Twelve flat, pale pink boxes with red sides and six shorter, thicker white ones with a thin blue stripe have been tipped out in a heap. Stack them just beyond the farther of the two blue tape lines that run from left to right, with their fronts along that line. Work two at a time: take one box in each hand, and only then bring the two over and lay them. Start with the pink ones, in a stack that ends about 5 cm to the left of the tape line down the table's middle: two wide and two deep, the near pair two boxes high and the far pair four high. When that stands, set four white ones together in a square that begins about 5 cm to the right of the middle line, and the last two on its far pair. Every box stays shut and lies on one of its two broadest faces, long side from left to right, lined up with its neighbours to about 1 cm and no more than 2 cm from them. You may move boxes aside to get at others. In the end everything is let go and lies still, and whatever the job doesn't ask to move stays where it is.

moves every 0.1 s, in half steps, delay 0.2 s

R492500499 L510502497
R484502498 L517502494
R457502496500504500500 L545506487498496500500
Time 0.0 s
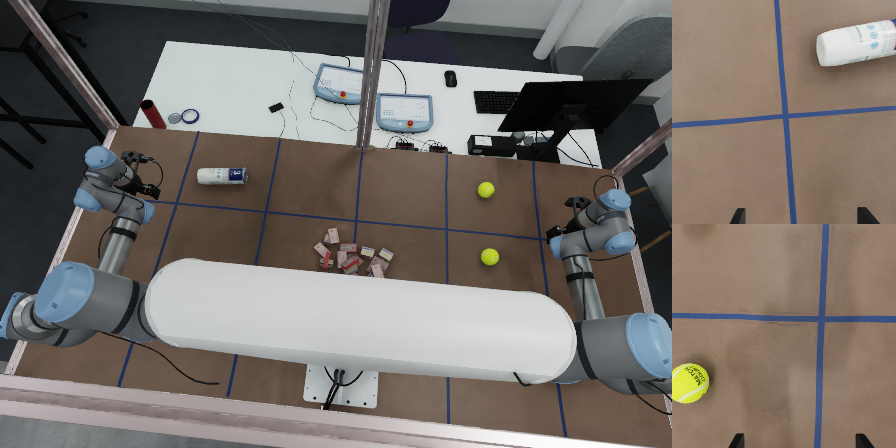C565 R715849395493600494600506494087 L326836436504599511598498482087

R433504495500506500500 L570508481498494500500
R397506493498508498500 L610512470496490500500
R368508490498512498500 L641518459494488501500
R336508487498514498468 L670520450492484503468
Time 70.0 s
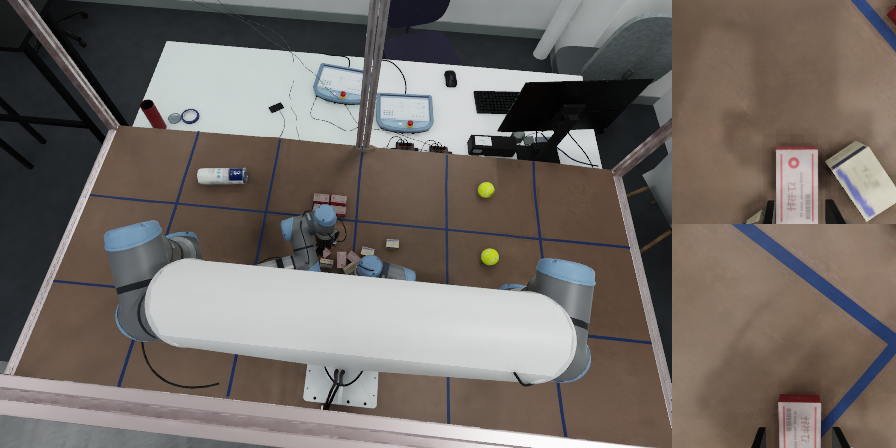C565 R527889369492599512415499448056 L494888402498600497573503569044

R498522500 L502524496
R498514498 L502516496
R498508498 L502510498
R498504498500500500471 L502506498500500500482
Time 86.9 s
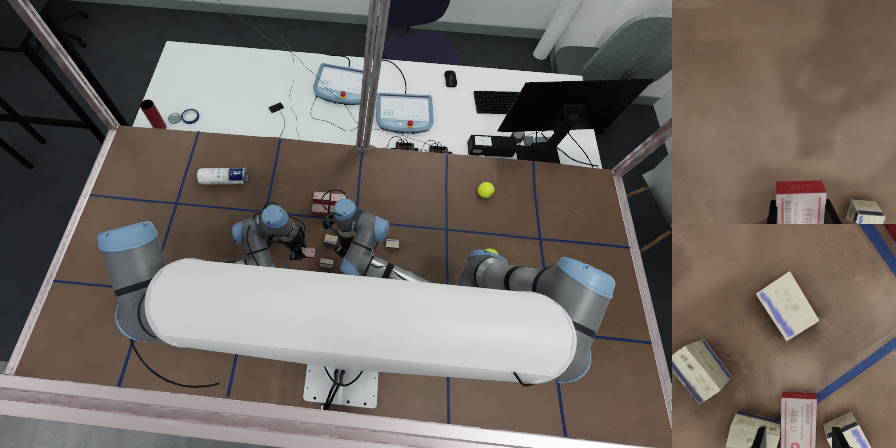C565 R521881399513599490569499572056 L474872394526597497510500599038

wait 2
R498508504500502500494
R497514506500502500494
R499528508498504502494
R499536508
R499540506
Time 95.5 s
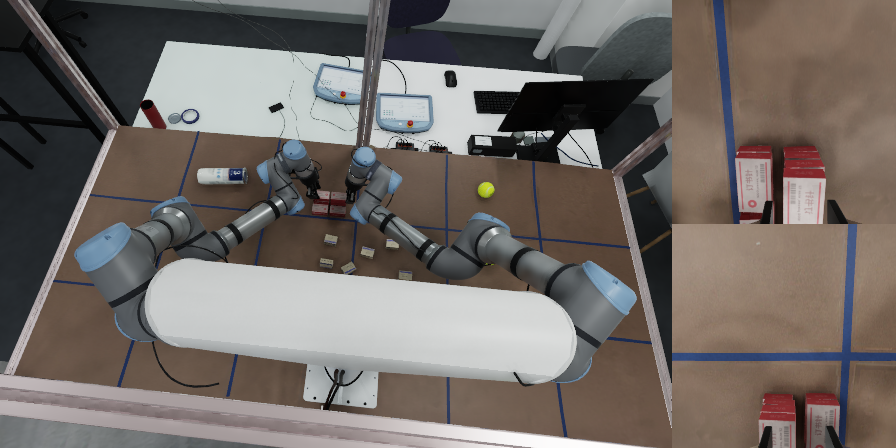C565 R520873455485599501492500400046 L486875463526597498511499599047

R631512333499502506509 L510490423499504506508
R635514329499502506500 L516502404499506508508
R637516327499502506500 L521510389499508510508
R637516325501502506500 L526516379499510512500
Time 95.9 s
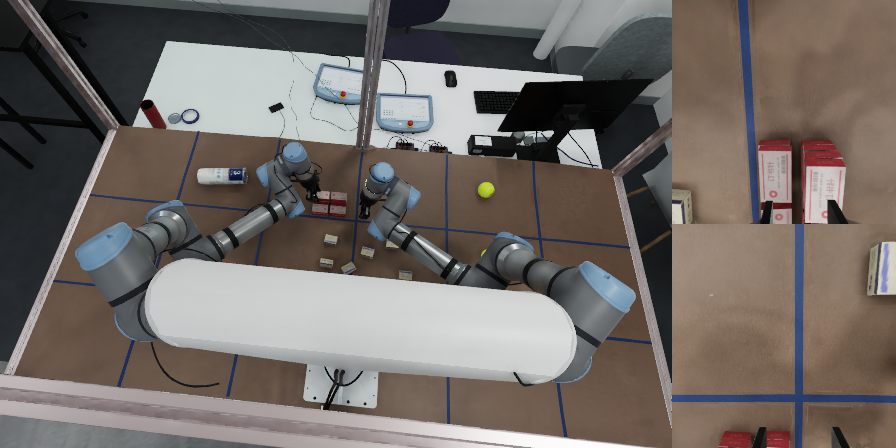C565 R534873438483599501491500400055 L486872457524597498512500599049

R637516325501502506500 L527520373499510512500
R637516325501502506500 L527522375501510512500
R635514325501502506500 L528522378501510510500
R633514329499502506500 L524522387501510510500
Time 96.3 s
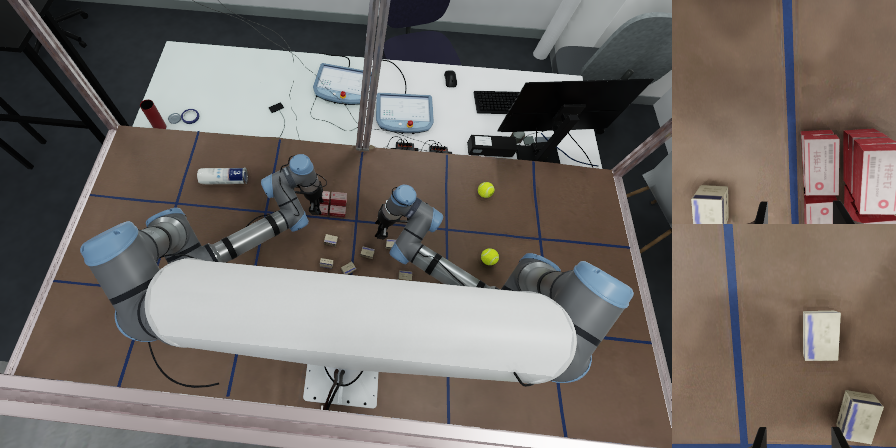C565 R550875417480598501490499400055 L489874443519598496515501599055

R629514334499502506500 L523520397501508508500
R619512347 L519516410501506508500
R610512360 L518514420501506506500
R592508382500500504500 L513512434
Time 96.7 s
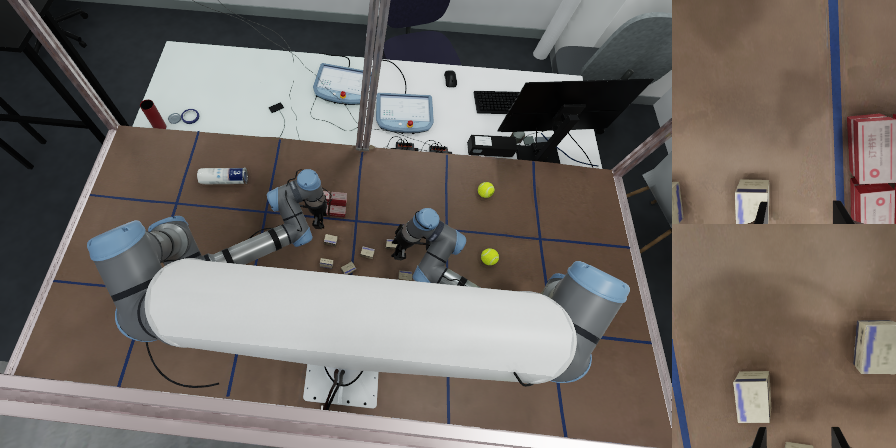C565 R566878397478598501490499401055 L493877429515599496519501598055

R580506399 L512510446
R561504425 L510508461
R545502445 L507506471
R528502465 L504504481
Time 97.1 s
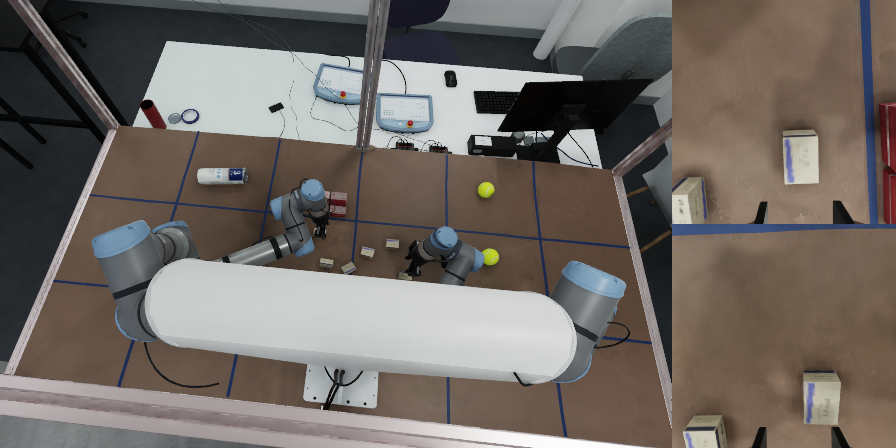C565 R577879382476597501489499401055 L494878420513599496521501598055

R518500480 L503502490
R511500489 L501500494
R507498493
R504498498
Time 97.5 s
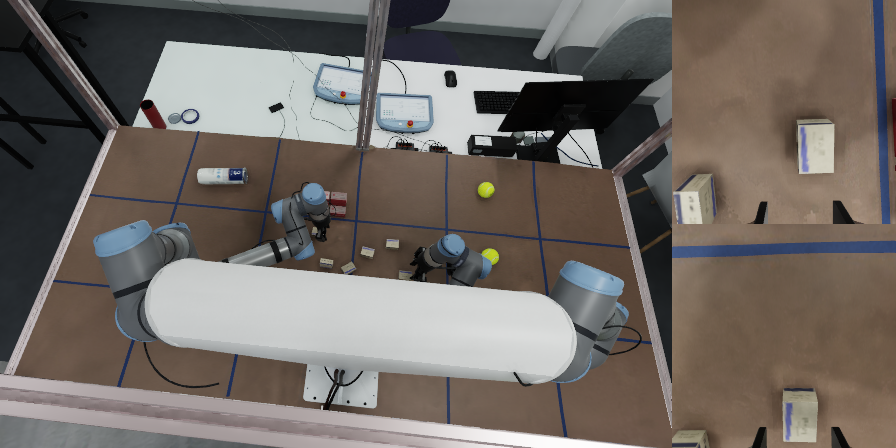C565 R581880377476597501490499401055 L495879417513599496522501598055

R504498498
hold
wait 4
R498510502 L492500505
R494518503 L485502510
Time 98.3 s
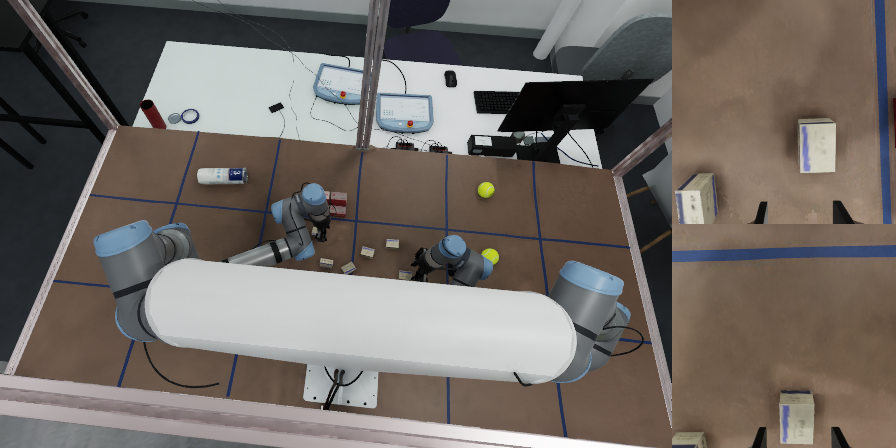C565 R582879376476597501490499401055 L495879417513599496521501598055

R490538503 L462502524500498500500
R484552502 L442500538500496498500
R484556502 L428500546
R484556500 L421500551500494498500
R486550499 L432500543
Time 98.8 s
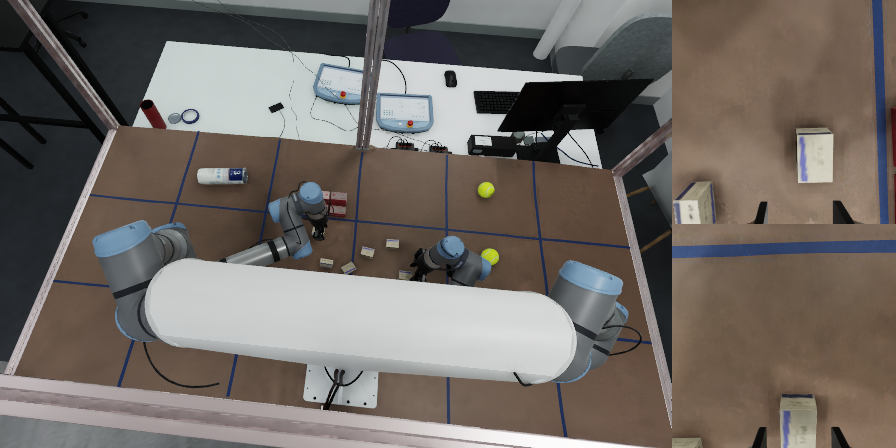C565 R581883376476597502489499401055 L492879419513599496521501598055

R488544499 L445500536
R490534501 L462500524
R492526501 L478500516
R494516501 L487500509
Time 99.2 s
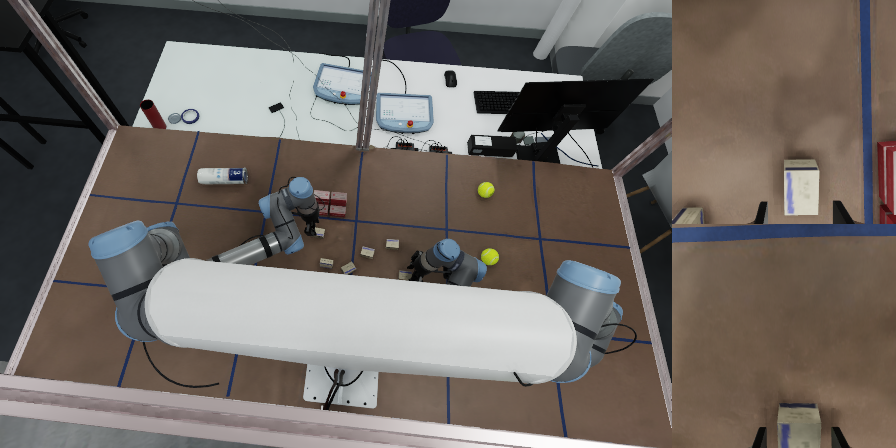C565 R580889376476597502489499401055 L484879424514599496519501598055

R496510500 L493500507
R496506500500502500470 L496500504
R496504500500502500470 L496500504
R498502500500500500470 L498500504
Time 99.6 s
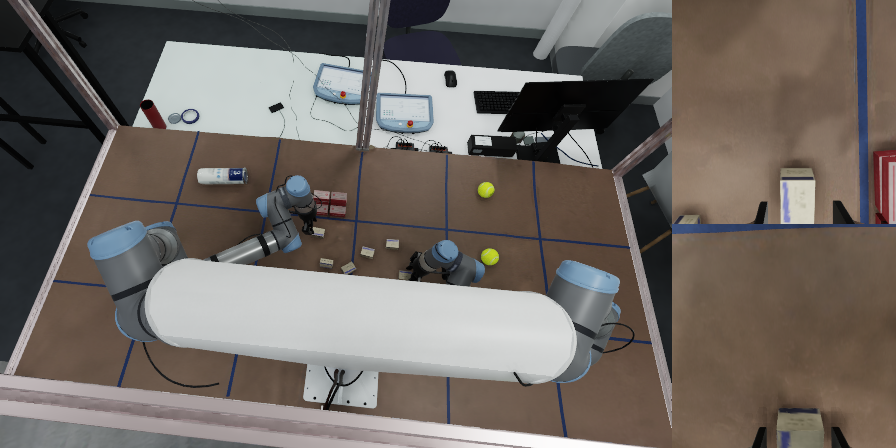C565 R579891376476597502489499401055 L482879425514599496519501598055

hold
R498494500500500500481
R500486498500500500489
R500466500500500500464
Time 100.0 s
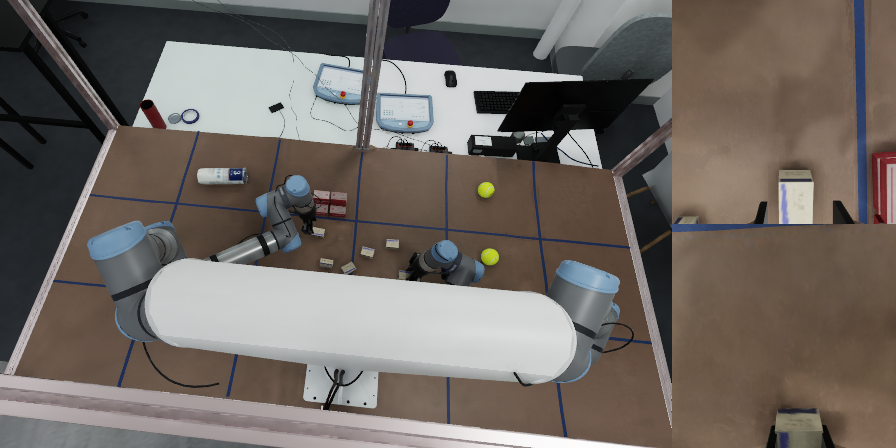C565 R579891376476597502489499401036 L481879426514599496519501598055

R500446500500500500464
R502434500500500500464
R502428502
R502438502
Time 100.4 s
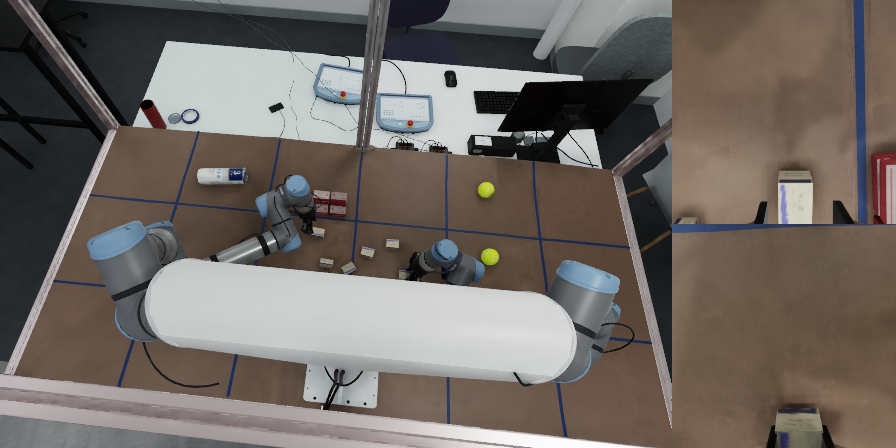C565 R578888376476597502489499401036 L481879426514599496518501598055

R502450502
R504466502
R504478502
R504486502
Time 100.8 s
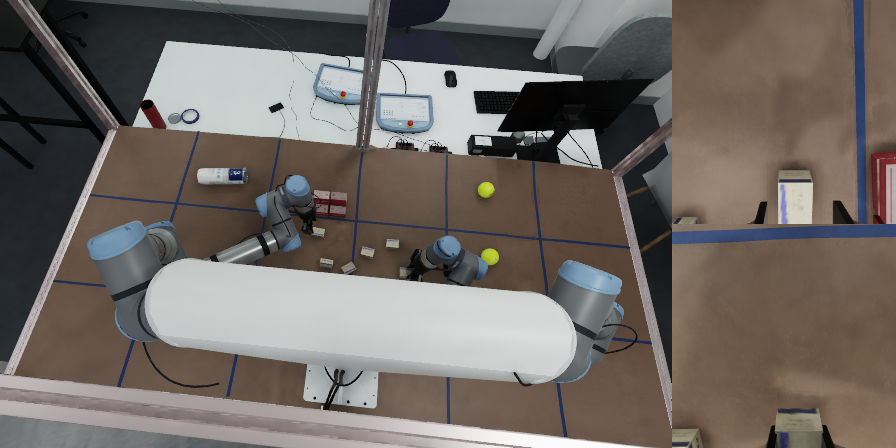C565 R578881376476597502489499401036 L481879426514599496519501598055

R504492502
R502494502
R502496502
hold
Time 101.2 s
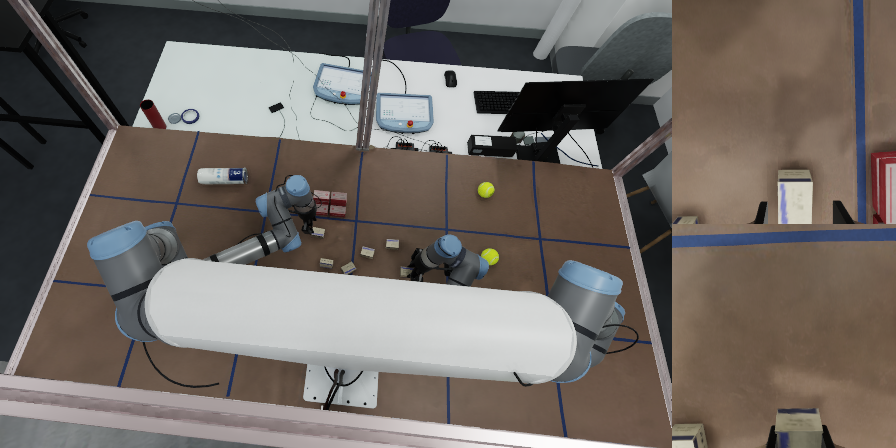C565 R578879376476597502489499401036 L481879426514599496519501598055

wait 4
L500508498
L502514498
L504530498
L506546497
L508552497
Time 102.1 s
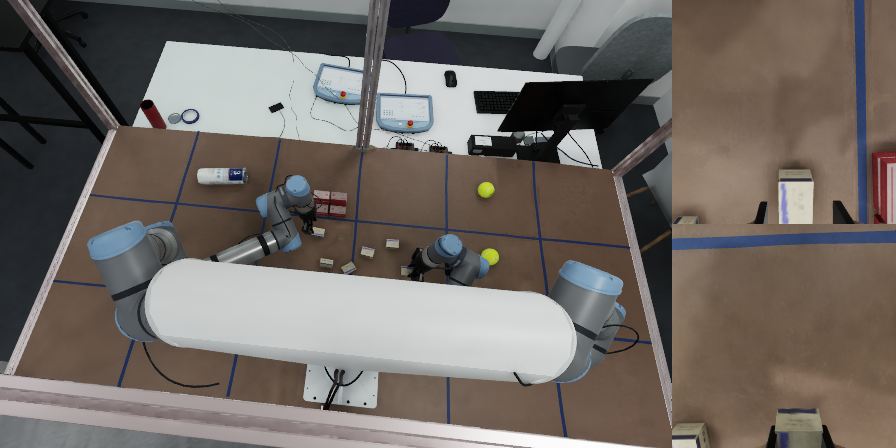C565 R579879376476597502489499401036 L481879425514599496519501598055

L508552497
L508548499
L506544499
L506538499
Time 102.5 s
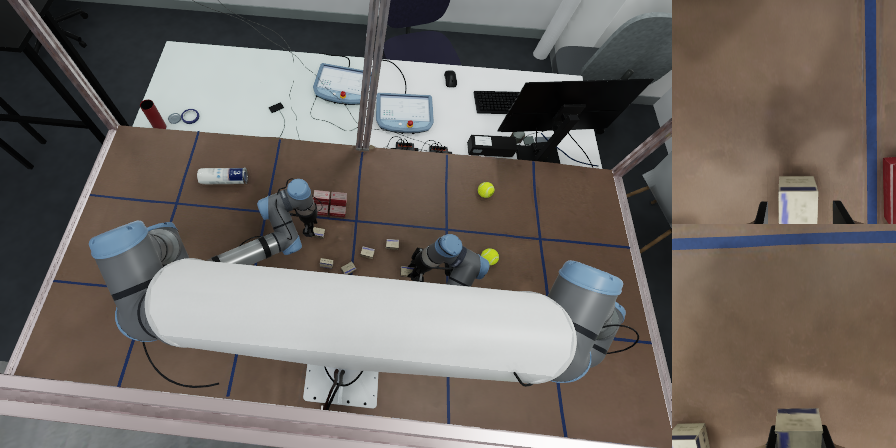C565 R579879376476597502489499401036 L482885425514599496518501598055

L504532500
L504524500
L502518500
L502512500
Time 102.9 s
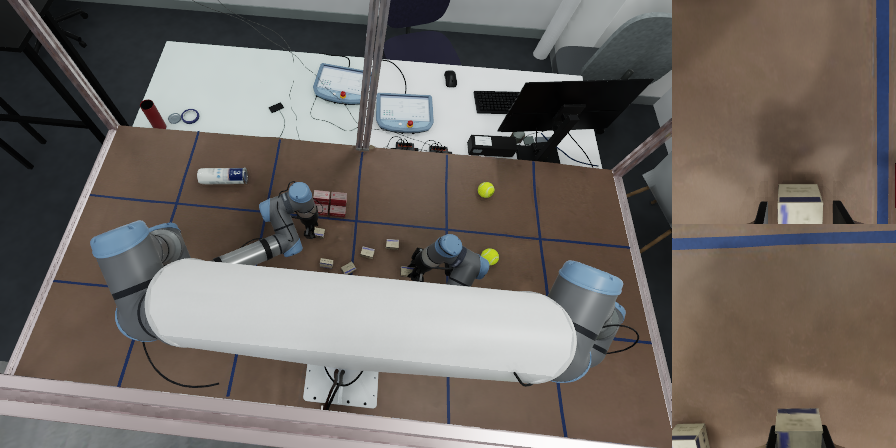C565 R579879376476597502489499401036 L483889425514599496518501598055

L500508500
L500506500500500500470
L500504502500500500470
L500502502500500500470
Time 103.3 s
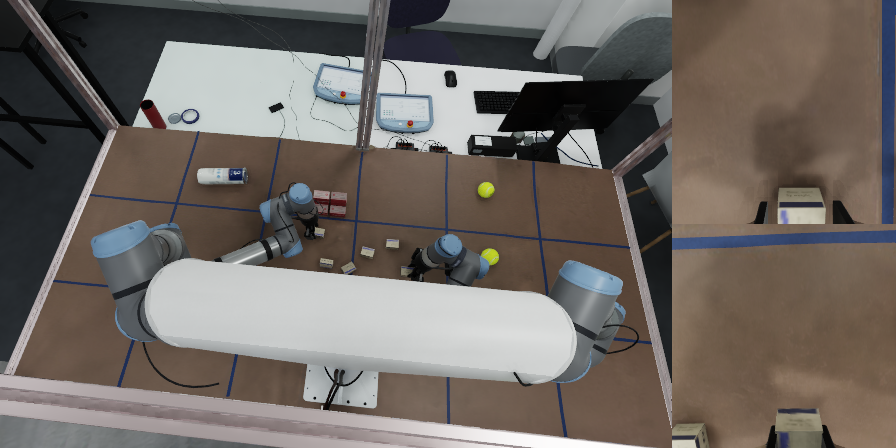C565 R579879376476597502489499401036 L483891425514599496518501598055

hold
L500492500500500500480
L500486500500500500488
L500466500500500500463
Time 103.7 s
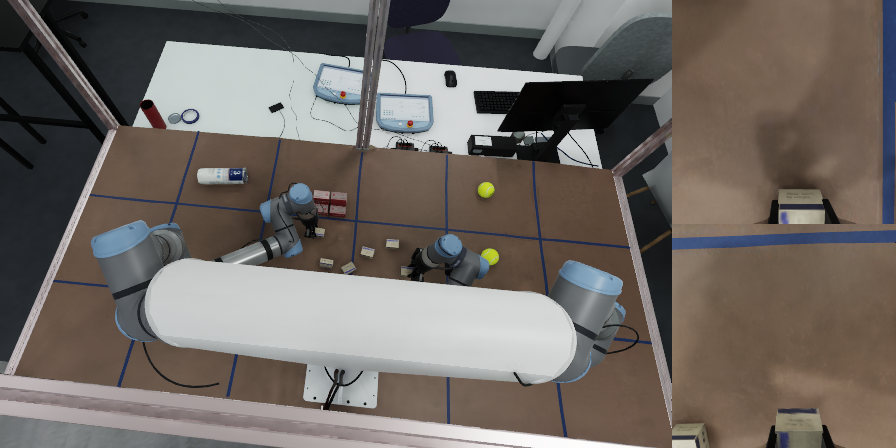C565 R579879376476597502489499401036 L483891425514599496519501598036

L500446500500500500463
L498434502500500500463
L496428502
L494438503
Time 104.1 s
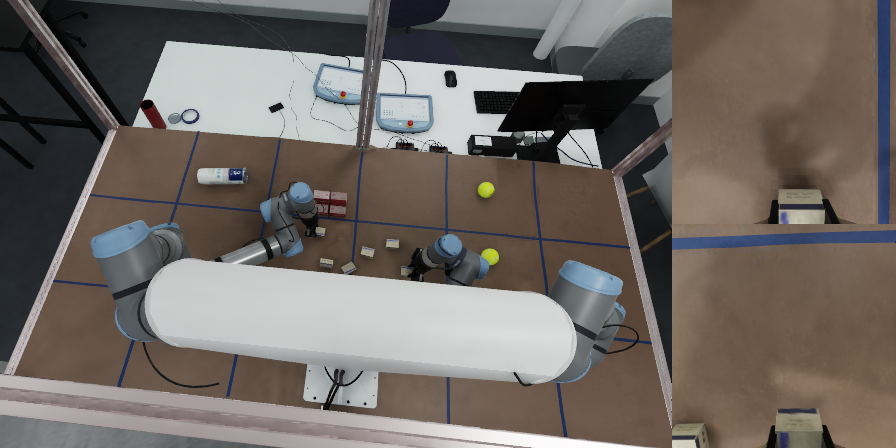C565 R579879376476597502489499401036 L484888425514599496519501598036

L494450503
L494466503
L494478501
L496488500
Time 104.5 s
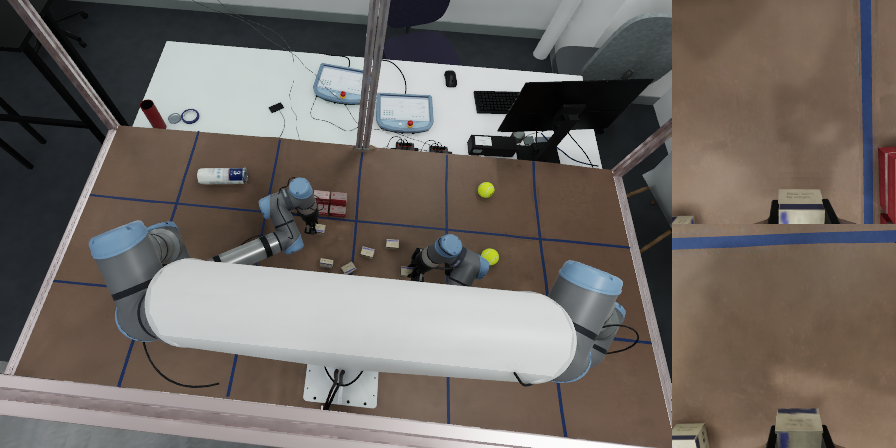C565 R579879376476597502489499401036 L484881425514599496519501598036

L496492500
L496496500
L496496502
L496498502
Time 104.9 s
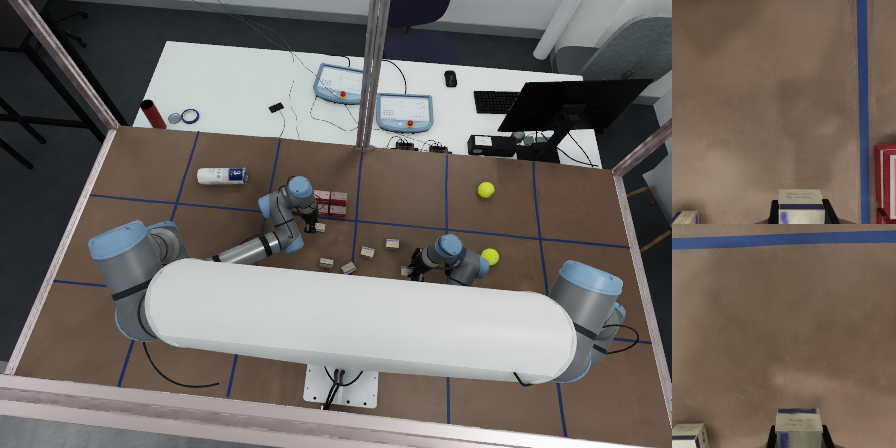C565 R579879376476597502489499401036 L484879425514599496519501598036

L496498502
hold
hold
hold
hold
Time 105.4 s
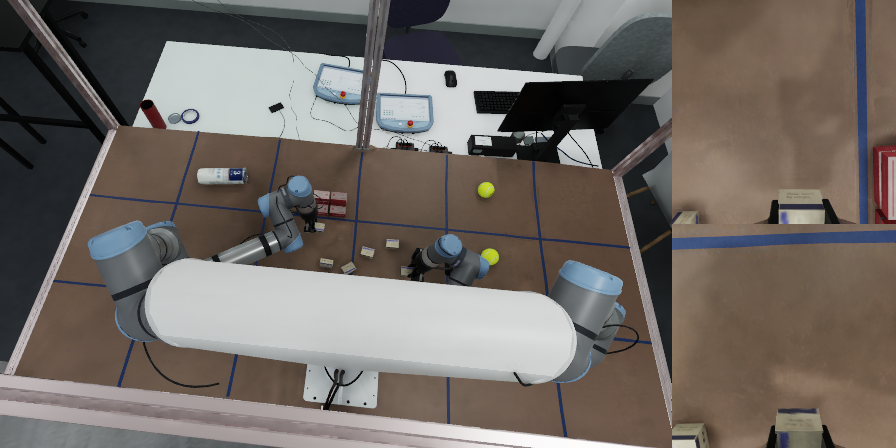C565 R579879376476597502489499401036 L483879425514599496519501598036

hold
R499500508 L508500501
R498500516 L513500505
R494502541 L532500515502498500490
R495502563 L549500525
R490504598 L575500540506496499490
R485502624 L596500550508496497490
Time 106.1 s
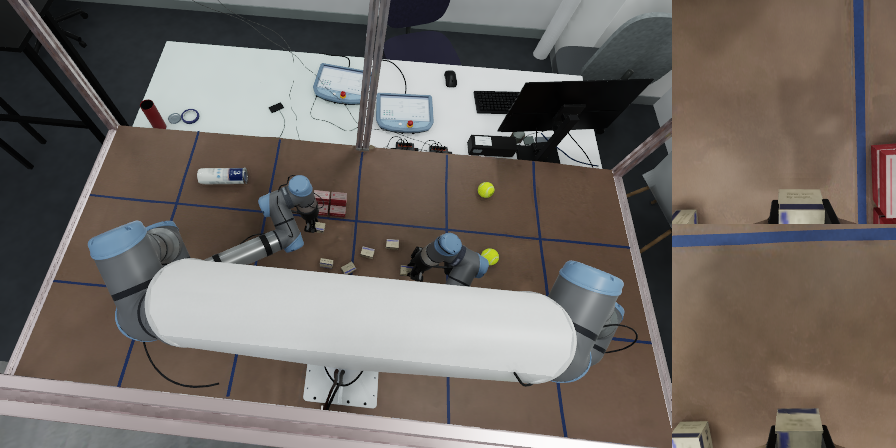C565 R578879378476597502489499401036 L484879426514599496518501598036

R480502655 L621500564512496497490
R478502677500500502490 L640500574514494497490
R476502694 L655500582516494496490
R475502704 L666498587518492496490
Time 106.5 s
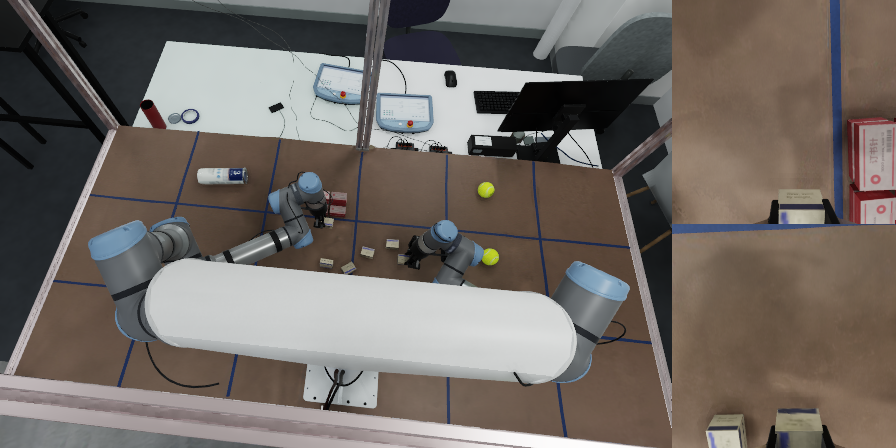C565 R576879392476597502489499401036 L494879432514599500517498599036

R473500708 L670498589518492496490
R474500710500500502490 L672498589518492496490
R473500706 L668500585518494496490
R473500704500500504490 L661502582516494496490
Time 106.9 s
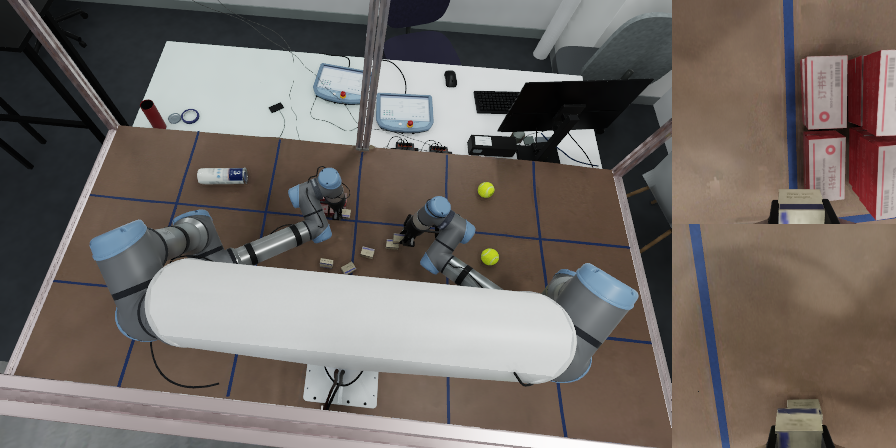C565 R573880419475597502489499401036 L516879444516598508513490599036

R475506686 L646512571514496497490
R476514671 L631520563510496497490
R478528637 L605534545508496499490
R479540611 L584546531
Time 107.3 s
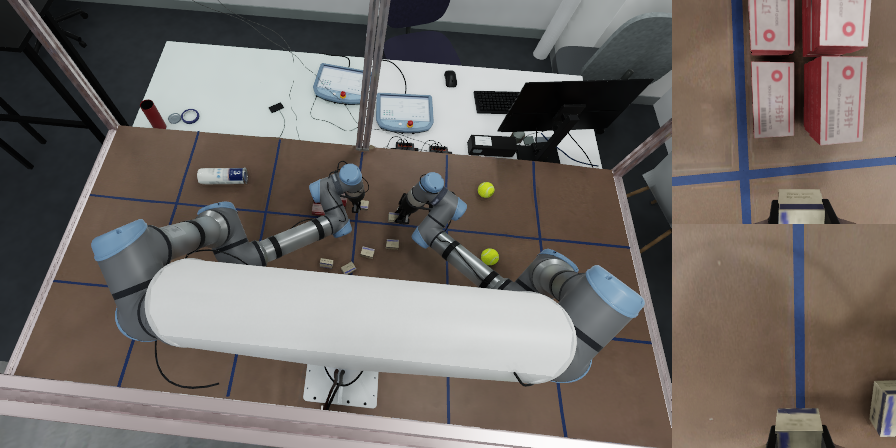C565 R570881440474597502489499401036 L532880453517598514511484598036

R484550574 L558550518
R487556548 L539552508
R489550527 L526544501
R491544513 L518536498
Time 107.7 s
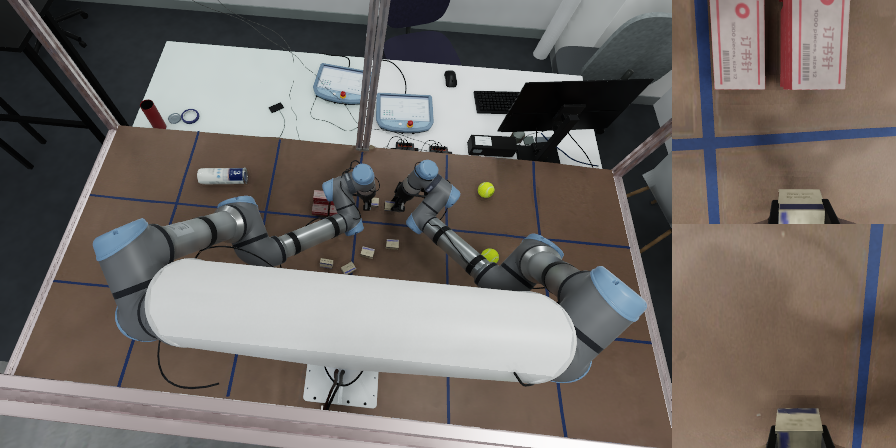C565 R567885454474596502489499401036 L542885458516597517509482598036

R490534503 L514526497
R494526501 L510520495
R494516501 L510512495
R496510498 L508506495
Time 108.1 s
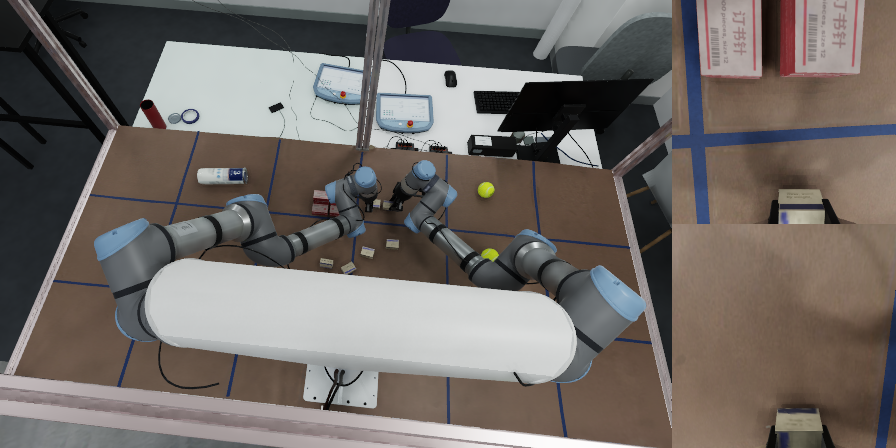C565 R566891456474596502489499401036 L544890459516597517509481598036

R496506498500498500514 L508504495500502498515
R498504498500498500509 L508502495500502498515
R498504498500498500509 L508500495500502498515
R498504498500500500509 L506500495500500500515
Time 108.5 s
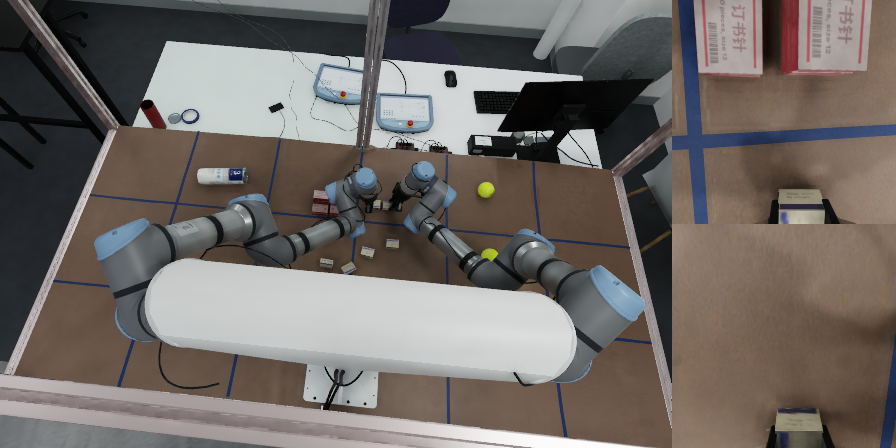C565 R566892457473596502489499401036 L544891459516597517509481598036

R500498498500500500508 L504492496500500500515
R502488498 L499484494
R508470497 L495464492
R514456497 L485452490
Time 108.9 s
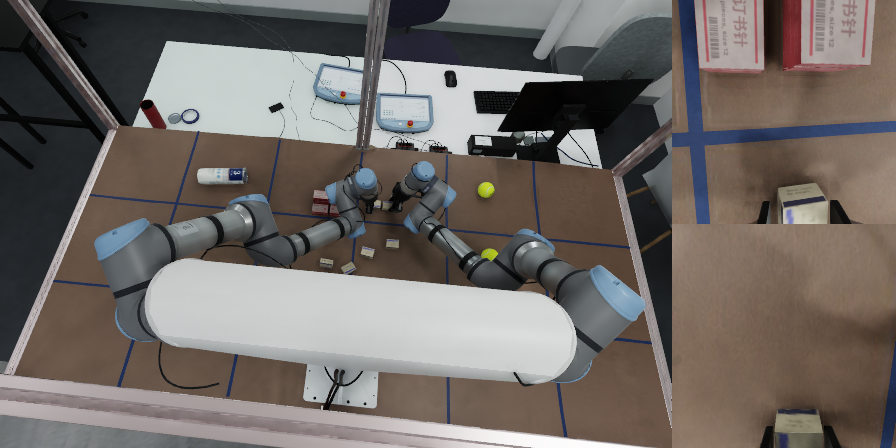C565 R566892457473596502489499401044 L545890458517597517510481598051

R521444486 L479442472498502500500
R524438475 L473436457496502498500
R523444447500500498511 L466444425494506497500
R522450421500500498511 L463454393489510495500
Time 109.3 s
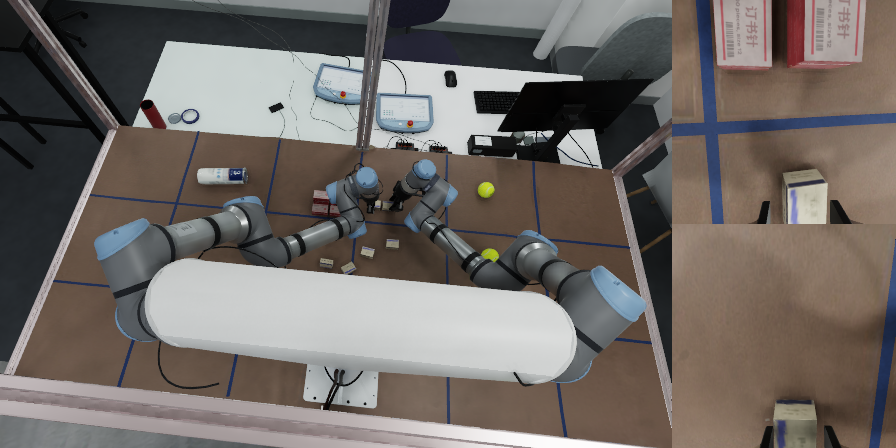C565 R567887456473596502490499401044 L545885456517597517510482598051

R518464385502500498511 L459470359485514494500
R515476358502500498511 L458486327479520492500
R511488336 L457494316477522490500
R508492328502498496500 L456500310475522491500
